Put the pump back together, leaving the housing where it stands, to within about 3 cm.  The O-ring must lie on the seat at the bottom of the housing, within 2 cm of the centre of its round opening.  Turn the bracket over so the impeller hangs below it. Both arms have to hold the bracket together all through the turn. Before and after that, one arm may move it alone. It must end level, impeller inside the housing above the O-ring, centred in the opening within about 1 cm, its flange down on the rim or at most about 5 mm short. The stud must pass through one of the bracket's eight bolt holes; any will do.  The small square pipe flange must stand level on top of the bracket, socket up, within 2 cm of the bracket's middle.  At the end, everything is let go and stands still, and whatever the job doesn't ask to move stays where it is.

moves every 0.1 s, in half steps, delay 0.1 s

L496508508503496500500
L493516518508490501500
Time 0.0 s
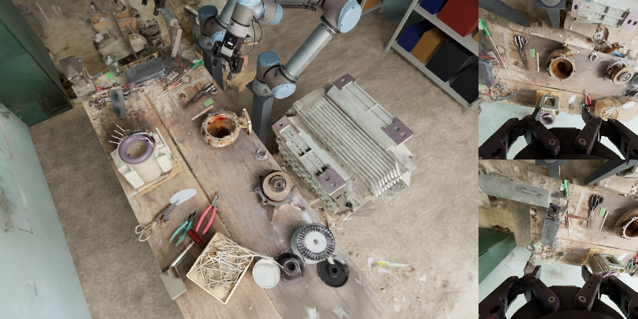C563 R395721552460585467567503426087 L481724461463586466570501428088

L491522525511488501500
L490526530513484500493
L487530533516484501493
L487532535516482501493
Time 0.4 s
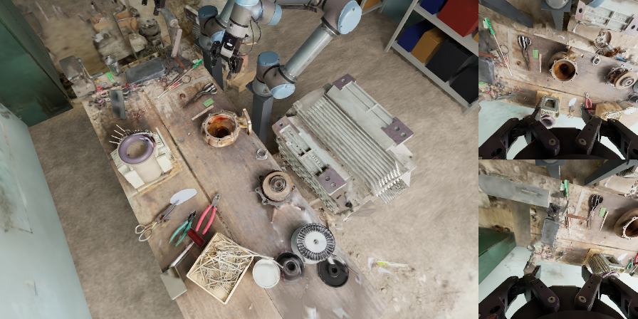C563 R395721552460585467567503426087 L480727463464588467573504432088

L487532535516482501490
L487532535516482501500
L489528531513484500500
L489528531513484500495
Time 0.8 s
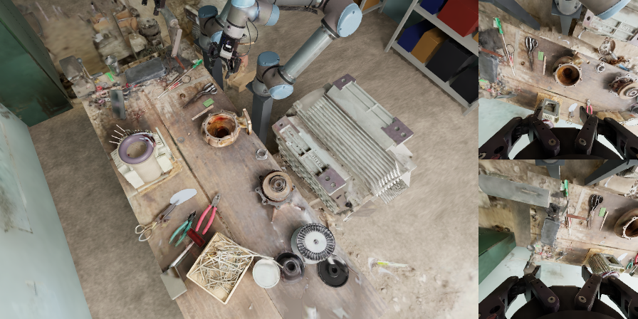C563 R395721552460585467567503426087 L478730467467590471578509438080

L487528533514484499500
L488530534516484501500
L487532535516482501500
L487532535516482501500
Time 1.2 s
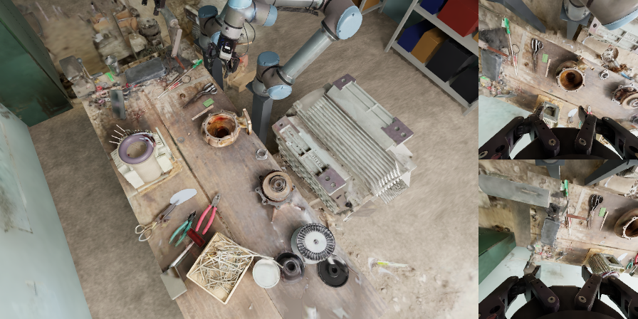C563 R395721552460585467567503426087 L477734471468591474582512444076

L489528531513484500500
L489528531514484502495
L488528534516484501495
L487530535516484501495
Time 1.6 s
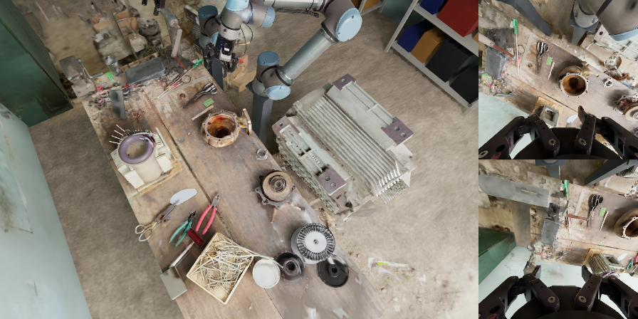C563 R395721552460585467567503426087 L475737475470592477586516451076

L487532535516482501490
L485534537516482501500
L489530531514484499500
L487530533514484499495
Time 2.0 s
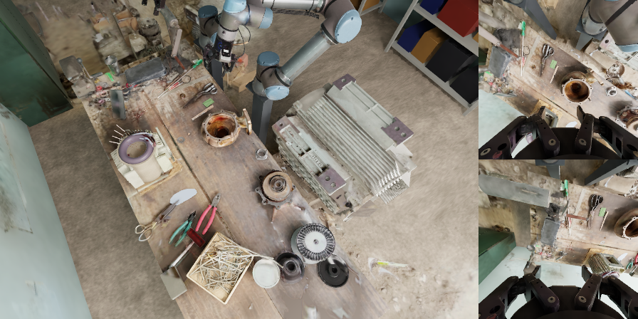C563 R395721552460585467567503426087 L474741479471594481589519458069

L487530533514484499500
L487530535516482501500
L487532535516482501500
L485532537516482501500
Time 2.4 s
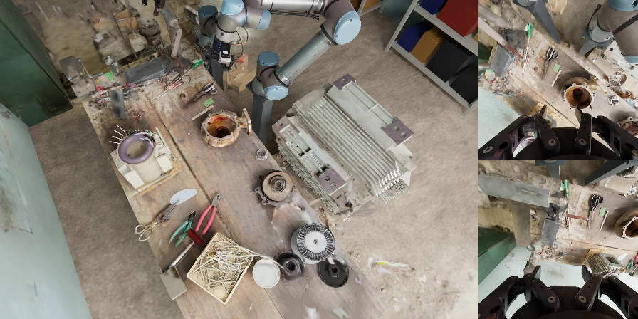C563 R395721552460585467567503426087 L472744483472595485592521466066

L487528533514484502500
L487528533514484502495
L487530533514484502495
L486530534516484501495
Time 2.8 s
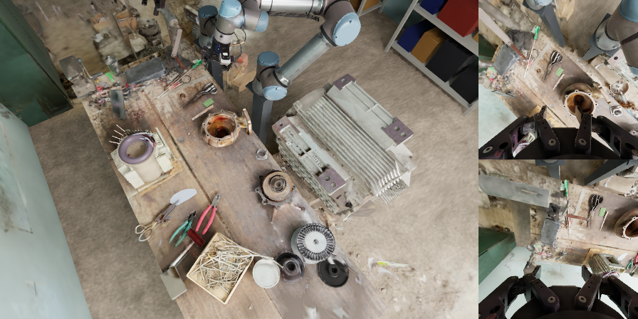C563 R395721552460585467567503426087 L471748487473595488594524474066

L487532535516482501490
L485532537516482501500
L487528533514484499500
L487528533514484499495
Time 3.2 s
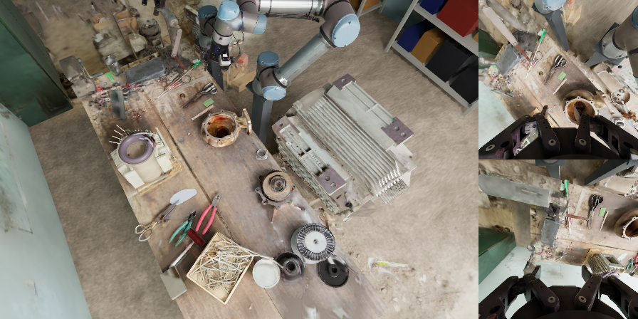C563 R395721552460585467567503426087 L469752491473596492595525482059

L487528533516484501500
L486530534516482501500
L484532535516482501500
L484532535516482501500
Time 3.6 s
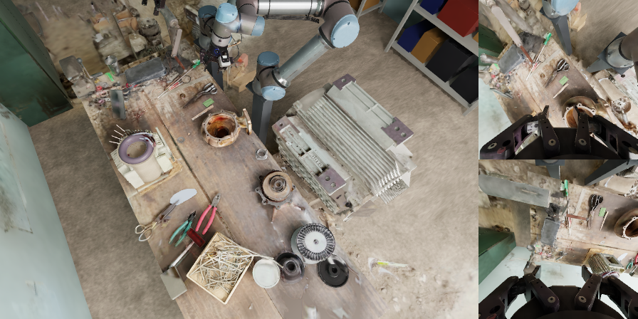C563 R395721552460585467567503426087 L468755495473596497596526490056

L486528531513484500500
L487528533513484500500
L487528533514484502500
L487530535516484501500
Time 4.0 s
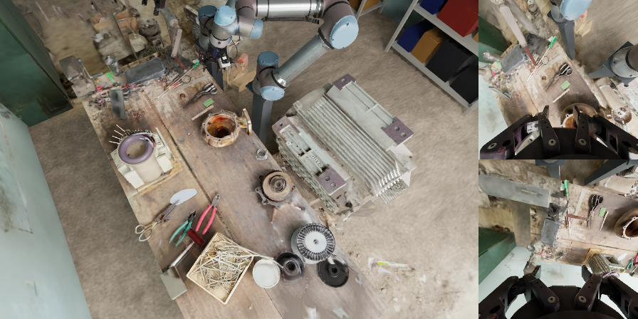C563 R395721552460585467567503426087 L466758499473596500596527499056

L487532535516482501500
L485532537516482501500
L487528533513484500500
L487528533514484502491
